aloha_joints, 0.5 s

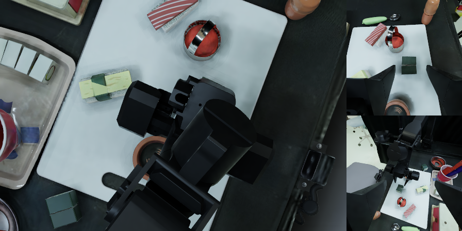R joints 0 74 86 -52 0 1, -84 -117 338, -18 75 -64, 97 23 -1, 86. L joints -6 113 85 -27 -8 -11, -145 -21 93, -6 -58 -81, -99 10 0, 56. Camera -118 26 710, 1 -3 -100, -95 -31 0
[-0.108, 1.979, 1.491, -0.472, -0.143, -0.191, 0.65, 0.007, 1.284, 1.498, -0.904, -0.005, 0.010, 1.00]

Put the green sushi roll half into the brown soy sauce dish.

[-0.098, 2.023, 1.476, -0.408, -0.137, -0.180, 0.65, 0.007, 1.284, 1.498, -0.904, -0.005, 0.010, 1.00]
